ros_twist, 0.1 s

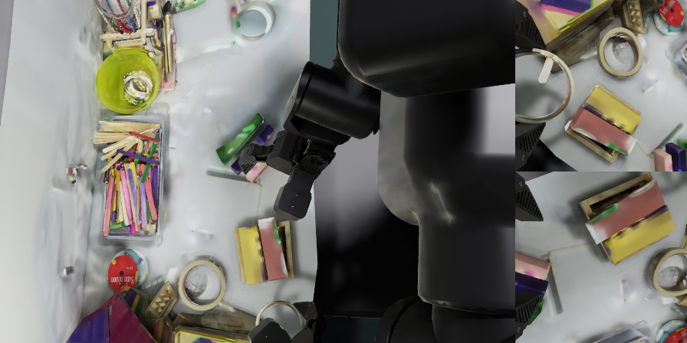R 159 8 74, 29 15 -95, 92 -32 23, 85. L 125 285 107, 24 -24 -94, -71 -70 0, 86. Camera 171 161 1131, 1 -15 -99, -100 -5 0

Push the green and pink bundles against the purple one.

right_twist: {linear: {x: 0.039, y: -0.082, z: -0.026}, angular: {x: -0.16, y: 0.41, z: -0.46}}
right_gripper: {position: 0.095}
left_twist: {linear: {x: 0.000, y: 0.000, z: 0.000}, angular: {x: 0.00, y: 0.00, z: 0.00}}
left_gripper: {position: 0.072}
